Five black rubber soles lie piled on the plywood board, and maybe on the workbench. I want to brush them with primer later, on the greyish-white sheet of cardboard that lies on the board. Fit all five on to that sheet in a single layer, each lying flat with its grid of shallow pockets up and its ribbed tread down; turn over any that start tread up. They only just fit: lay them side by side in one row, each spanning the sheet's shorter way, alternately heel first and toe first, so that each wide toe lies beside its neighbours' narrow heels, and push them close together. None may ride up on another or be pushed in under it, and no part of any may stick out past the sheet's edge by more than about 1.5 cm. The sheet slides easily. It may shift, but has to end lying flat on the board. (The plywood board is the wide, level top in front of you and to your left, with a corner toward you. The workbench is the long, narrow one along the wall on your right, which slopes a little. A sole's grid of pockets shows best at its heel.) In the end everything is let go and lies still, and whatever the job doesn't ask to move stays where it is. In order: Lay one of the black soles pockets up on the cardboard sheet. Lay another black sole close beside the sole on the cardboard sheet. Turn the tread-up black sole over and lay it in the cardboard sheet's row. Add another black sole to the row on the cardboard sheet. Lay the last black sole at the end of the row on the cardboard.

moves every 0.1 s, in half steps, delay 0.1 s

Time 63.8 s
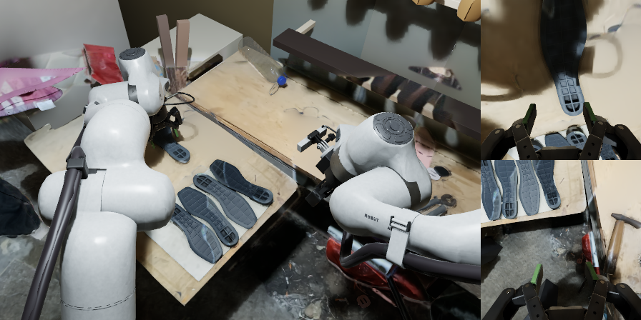C557 R550714365484597518575500566066e608607255 L440756438508599494581497558071e444650328

L506510532496472494500
L507510520495484492500
L509508511497492492500
L509506507497496492500
L508506503497498492500
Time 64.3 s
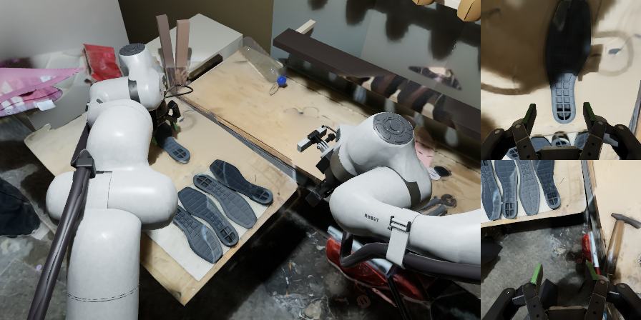C557 R550714365484597518575500566066e608607255 L439756442508600494574498567071e444655331

L508506501497498492500
L506506502498500494500
L502506502
hold
hold
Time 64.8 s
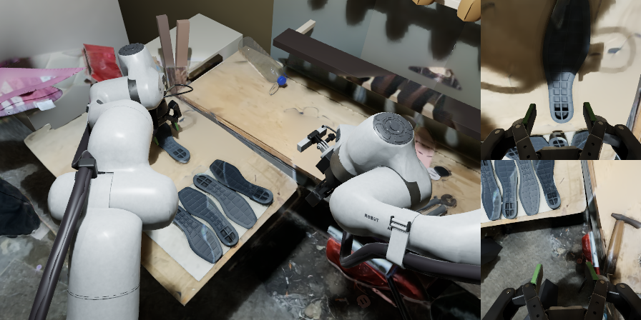C557 R550714365484597518575500566066e608607255 L441757442511599493573497568071e444657331

hold
hold
hold
hold
hold
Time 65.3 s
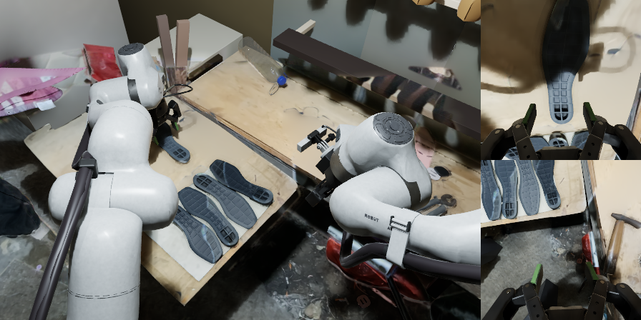C557 R550714365484597518575500566066e608607255 L440757442511599493574497568071e444658332

hold
hold
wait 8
L502512498
L504526496498500502500
L506552496496500504500
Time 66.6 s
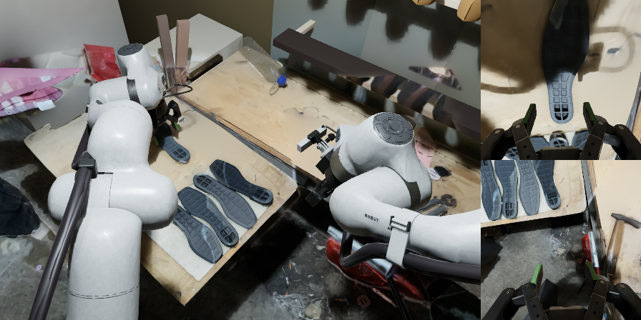C557 R550714365484597518575500566066e608607255 L441758442512599493574496567071e444658332

L508574497496500506500
L506576500499500508500
L505570508501500508500
L503550512503500508500
L501536516505500508500
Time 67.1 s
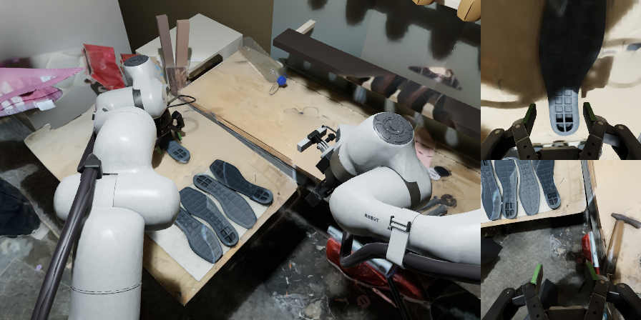C557 R550714365484597518575500566066e608607255 L442769439511599489574499567071e444662333

L499520518505500508500
L497512520505500508500
L497508520505498508500
L497508518505498508500
L497510516505498508500
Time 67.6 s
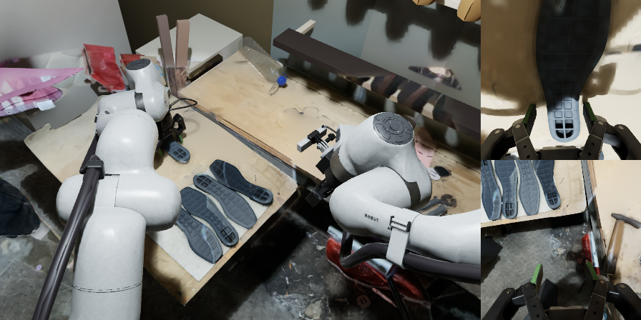C557 R550714365484597518575500566066e608607255 L443770439511599489574499567071e444664334

L497510516505498508500
L495510514505498508500
L495508510503498508500
L494504506502500506460
L494500504500500504460
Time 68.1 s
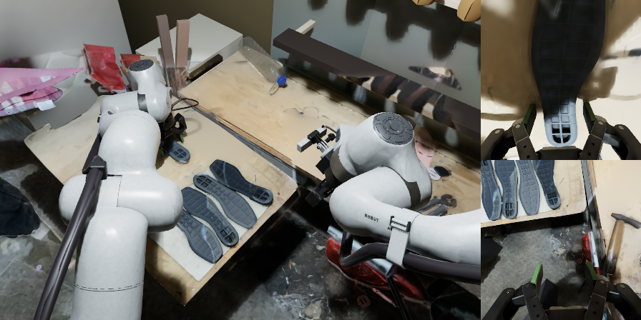C557 R550714365484597518575500566066e608607255 L443772441509599491574500567068e445665334

L494498500500500502460
L496498498500500500460
L498498496500500500460
L498498496500500500460
L498500496500500500460
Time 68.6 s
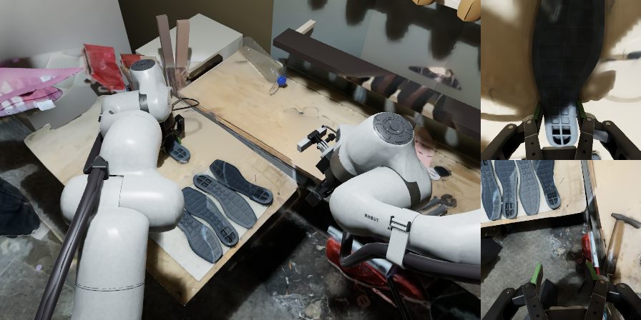C557 R550714365484597518575500566066e608607255 L442772441508599491574500567050e445665334

L498500496500500500460
L498480496
L498462498
L501426486
L504392472
L512396421496498498490
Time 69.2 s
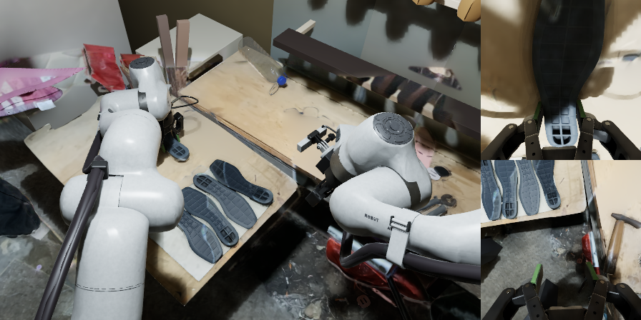C557 R550714365484597518575500566066e608607255 L441767443507600493574499567049e446661332

L517416370494496498490
L520446328494494496490
L522466306496494496490
L525476294496496496490
L525476288498496496490
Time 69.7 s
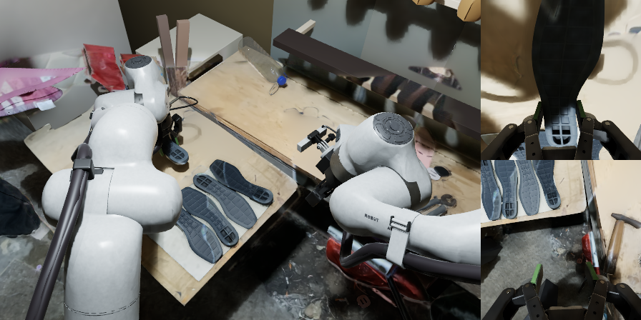C557 R550714365484597518575500566066e608607255 L443759425507599492572500569049e448642322

L527474288498496498490
L525472290500494498490
L525472292
L523472294502496498490
L523472296502496498490
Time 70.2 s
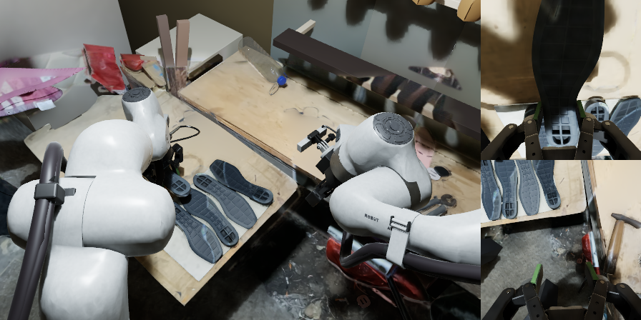C557 R550714365484597518575500566066e608607255 L447758396507599491570501572049e448624305

L524474298502496498490
L524474302502496498490
L524474304504496498490
L524474306504496498490
L524474308504496498490
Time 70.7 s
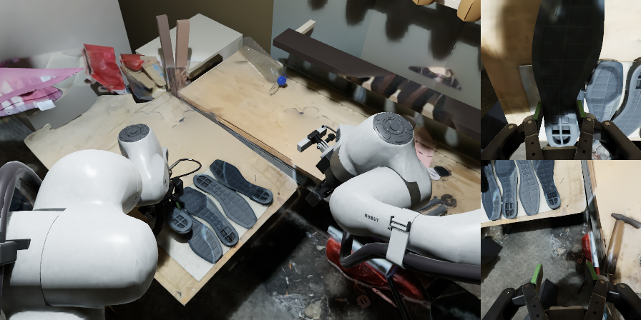C557 R550714365484597518575500566066e608607255 L449757366507599491567502574049e446612286

L525484316504496498490
L524496326506496498490
L520512366506498498490
L517526405
L514520441
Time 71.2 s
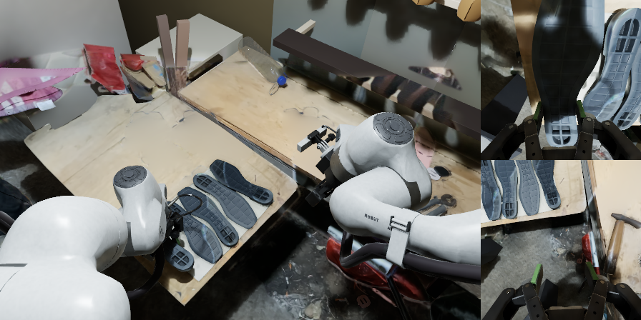C557 R550714365484597518575500566066e608607255 L451758342507599492565501576049e443607270

L513512463
L514504475
L515500479
L513498481
L511496485
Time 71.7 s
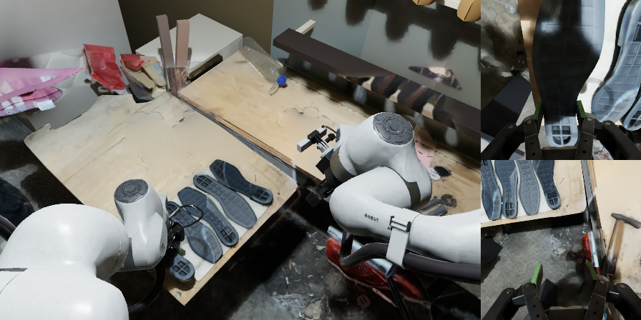C557 R550714365484597518575500566066e608607255 L452761339507599493566501575050e443607269

L505494492
L504494496
L500494500
hold
hold
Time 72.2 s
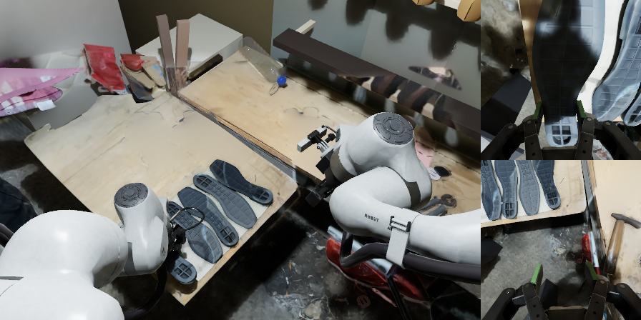C557 R550714365484597518575500566066e608607255 L453760338508599494565499576050e442607267

hold
hold
hold
hold
hold
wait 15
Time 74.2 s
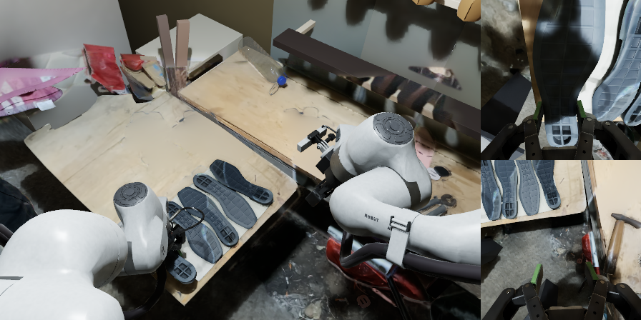C557 R550714365484597518575500566066e608607255 L453760338508599493566500575050e442607267

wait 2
L508510505502500498490
L515520513504500498490
L528534524510500495490
L539546535514500493490
L538550533512500495490
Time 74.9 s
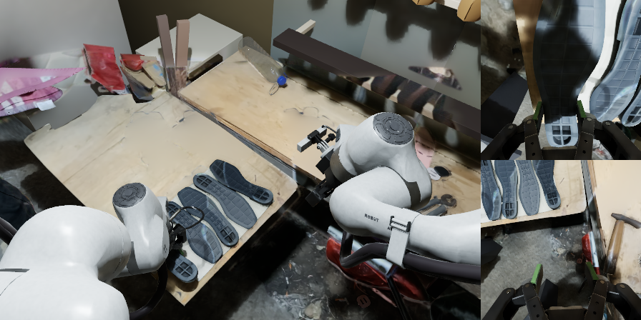C557 R550714365484597518575500566066e608607255 L455762340512599496565495576050e444608271

L528548526508502499490
L518540523506502504490
L511530519506500504490
L507520516504500504490
L505512512
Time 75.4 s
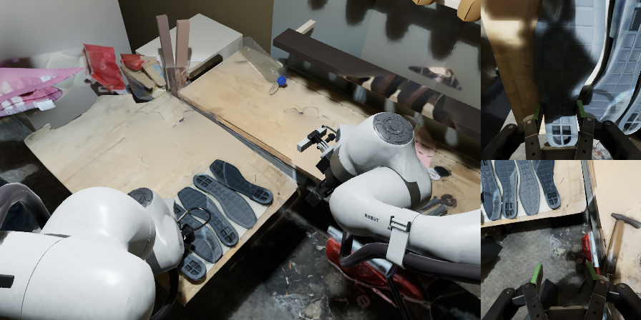C557 R550714365484597518575500566066e608607255 L459769343513599497565493575050e449610281

L503506508
L502502506506500502490
L502500506506500502490
L502500504506500502490
hold
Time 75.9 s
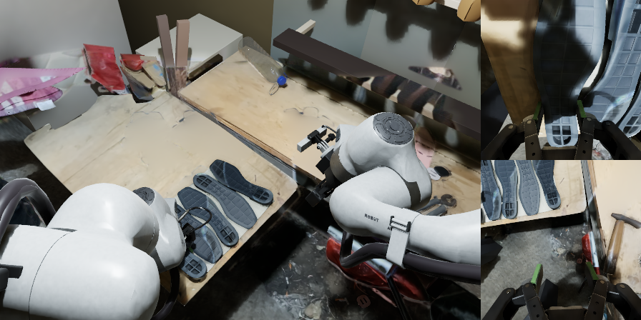C557 R550714365484597518575500566066e608607255 L459769344513599498565492575050e449611282

hold
L500502496502500502514
L498500496500500502513
L498500496500500500513
L498498498500498500506
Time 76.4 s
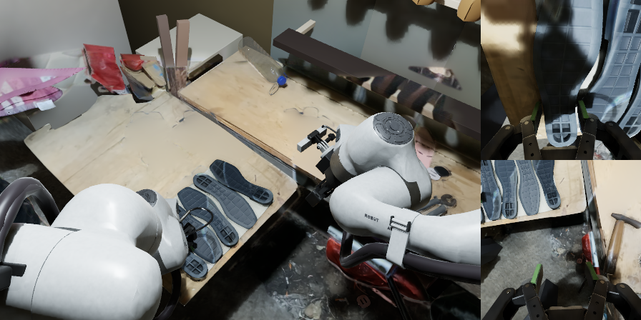C557 R550714365484597518575500566066e608607255 L460770344512599500566492575063e450611282

L502498502
L506498506504498498500
L511498511504498496500
L515500513506500494500
L515500517506502494500
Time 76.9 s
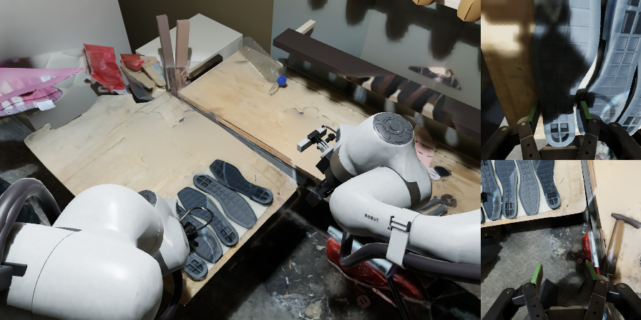C557 R550714365484597518575500566066e608607255 L461769345514599502565490576061e450611282

L514502521506502494500
L509502519
L507502518
L503504518
L503504518
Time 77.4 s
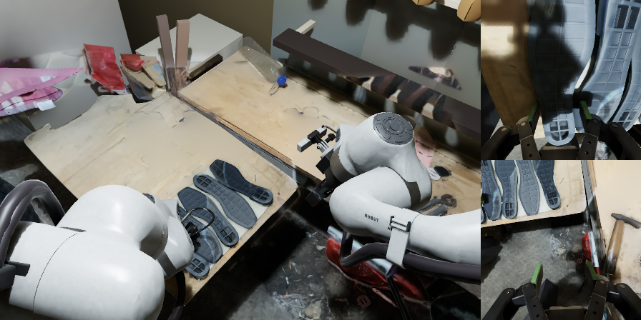C557 R550714365484597518575500566066e608607255 L462769345516599504565486575062e451611282

L503504518
L503504518
L501500514
L497496508
L496474506
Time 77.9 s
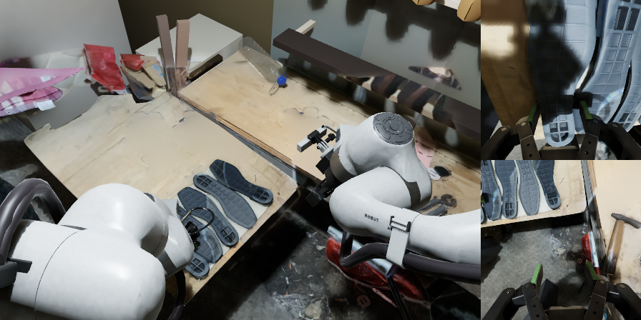C557 R550714365484597518575500566066e608607255 L462770346516599504565486575062e450611282

L498454504
L509414509500502502500
L519376513500502504500
L544356523503508510500
L561350534505514514500
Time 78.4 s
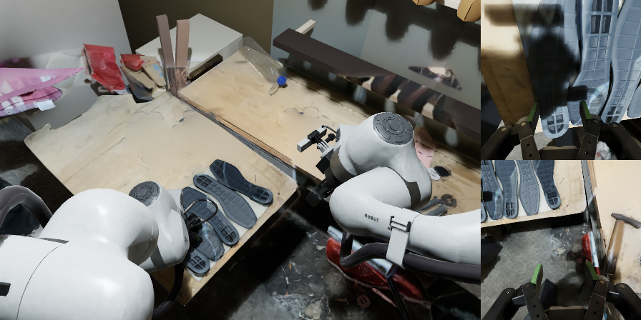C557 R550714365484597518575500566066e608607255 L466756352512599505571488570062e448608273

L571356539505518520500
L573368543504518526500
L568380547504518528506
L560388550504518530506
L541412541502512526505
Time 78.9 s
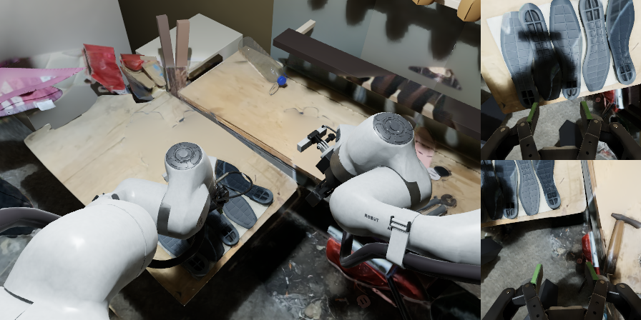C557 R550714365484597518575500566066e608607255 L482734361503600509581492558068e446606262

L524430532502508522500
L501460518499502516500
L487482509497498512500
L480496501497494510500
L478502498497494510500
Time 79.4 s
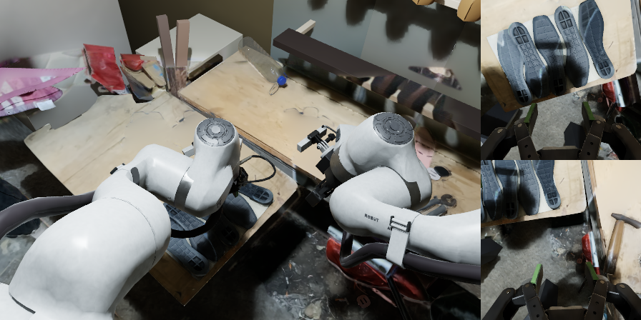C557 R550714365484597518575500566066e608607255 L488725366498599511585496553068e447606261

L478502498497494510500
L478500498499494510500
L482498499499494508500
L488498501500496504500
L492498501
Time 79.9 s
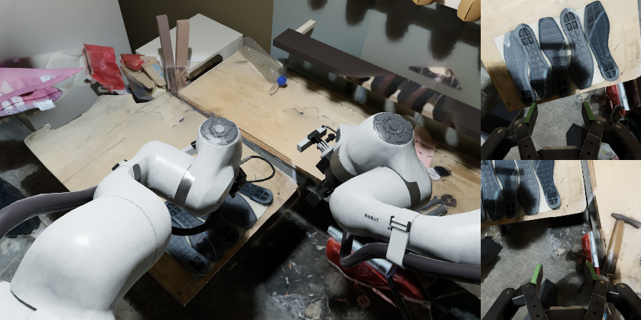C557 R550714365484597518575500566066e608607255 L486726365494599510584500554068e448606262

L496500500
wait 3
L493514486498496498500
L486528477496494496500
L473558454491486493500
L463582434487482489500
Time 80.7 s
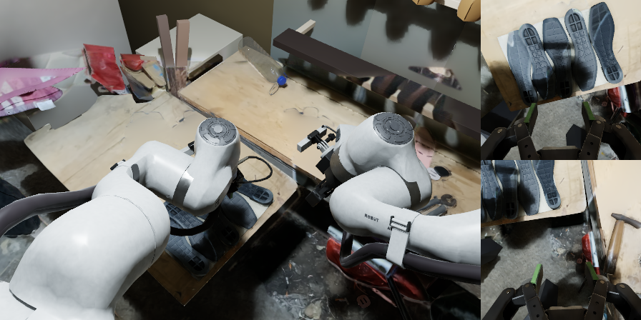C557 R550714365484597518575500566066e608607255 L483728363493599507582502557068e447606262

L456602421487476485500
L454612415487474483500
L452616413487472481500
L452614413487472481500
L456616423489478483500
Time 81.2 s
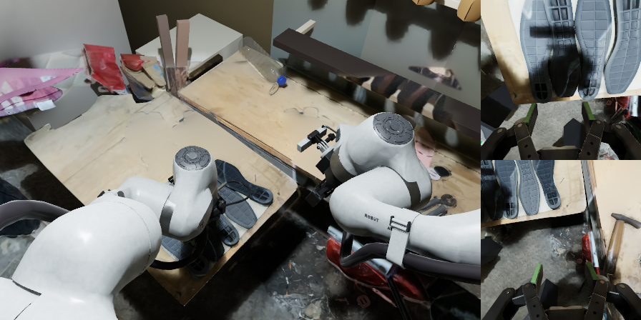C557 R550714365484597518575500566066e608607255 L474748348500600495571504570068e447607266

L461616433493482484500
L477602456497490488500
L490590475499496492500
L499566490
L504548500
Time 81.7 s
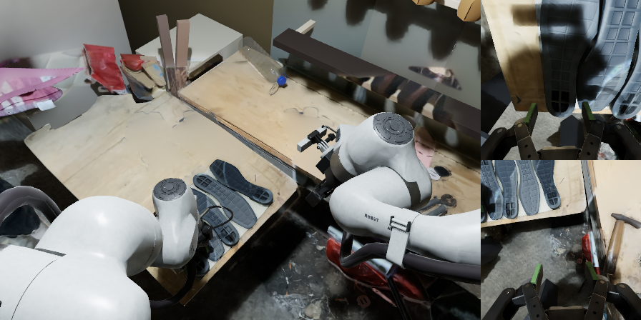C557 R550714365484597518575500566066e608607255 L469765339506599490565504576068e449609275

L506530502
L508514505506502498500
L509506507506502498500
L509502507506502498500
L508502505506502498500
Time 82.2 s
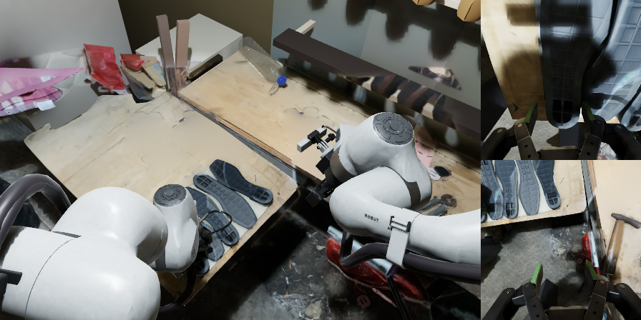C557 R550714365484597518575500566066e608607255 L469769338506599489564505576068e450610280

L508502505506502498500
L508502501
L504502498
L500502496
L498502496
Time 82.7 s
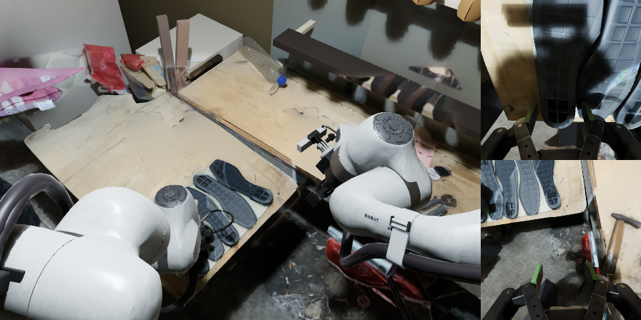C557 R550714365484597518575500566066e608607255 L470769339506599492565502576068e451610281

L498500496500500500460
L498498498500500500460
L498498498500500500460
L500498500500500500460
L500498500500500500460
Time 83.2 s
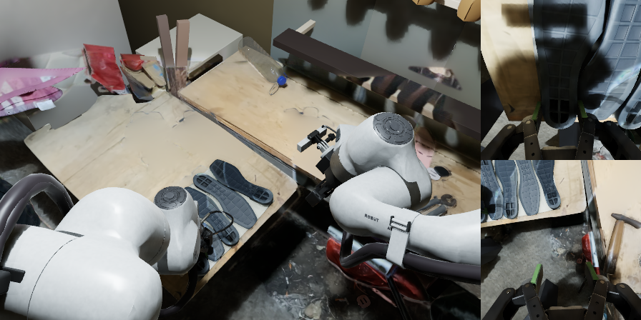C557 R550714365484597518575500566066e608607255 L470769339506599492565502576051e451610280

L500500500500500500460
L500500500500500500460
hold
L500498498
L498496498500498500490
L498496498500496500490
L498496498500494498490
L498496498500492498490
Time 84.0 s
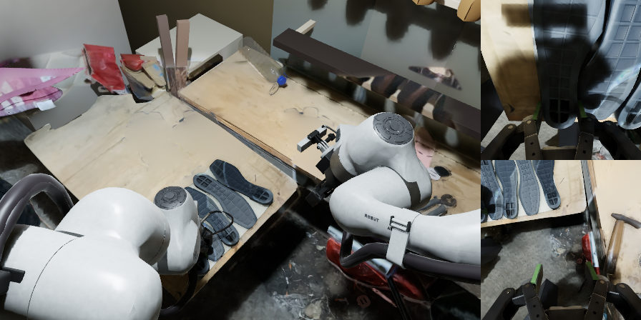C557 R550714365484597518575500566066e608607255 L470769339507599492565502576051e451610280

L498496496498494500490
L498496496498494500490
L498496494498494500490
L498496494498492500490
L498496494498490500490
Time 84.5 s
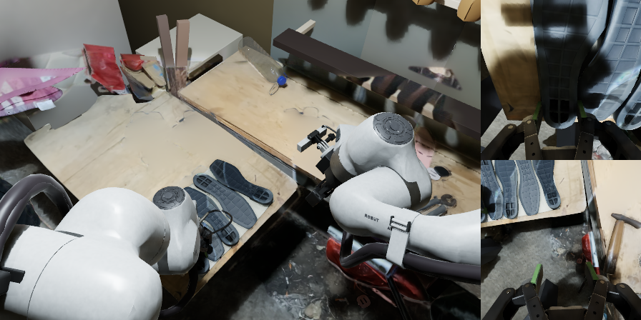C557 R550714365484597518575500566066e608607255 L470769339508599492563501578051e451610280

L497496492498490500490
L497496492498490500490
L497496492498492500490
L499496492498494500490
L500496494
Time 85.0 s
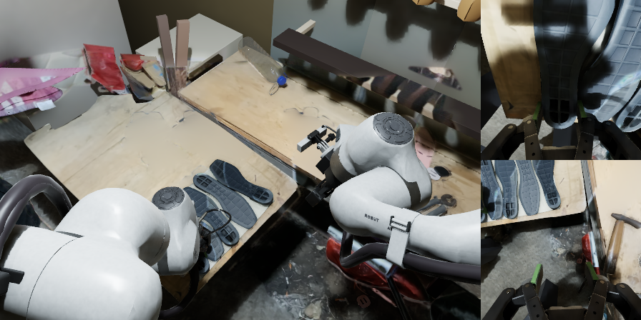C557 R550714365484597518575500566066e608607255 L470769339508599492559502581051e450610280

L500496494
L500496496
L500496498
L500496500
L500496504
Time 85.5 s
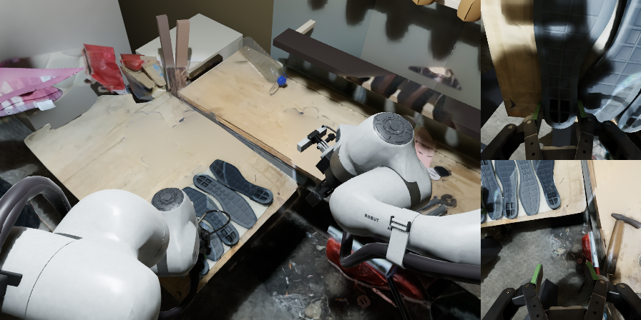C557 R550714365484597518575500566066e608607255 L469769338508599491558503581051e450610280

L500496504
L500496506
L500498506
L500498506
L500500504
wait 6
L500502502
L500504502502500502490
L500506502
L500506502
L500506502
L500506502
L500504502502500502519
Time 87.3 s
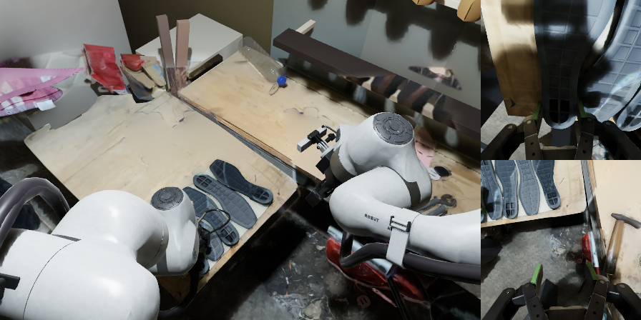C557 R550714365484597518575500566066e608607255 L469768338508599492558502582051e450610279

L500504502502500502519
L500504500502500502519
L500506498500500500512
L500506496
L500506496
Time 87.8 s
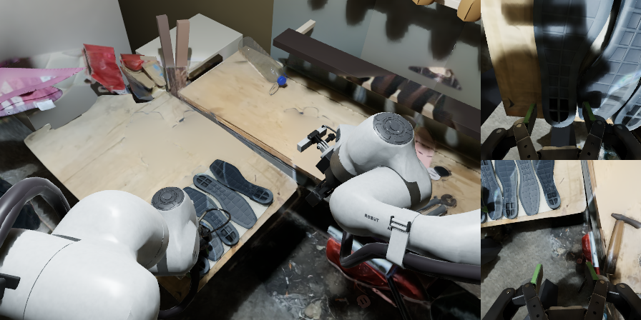C557 R550714365484597518575500566066e608607255 L470768339508599492558502582069e450610279

L500488496
L500468498
L502430502502504502500
L504392506502506502500
L509360517506516506500
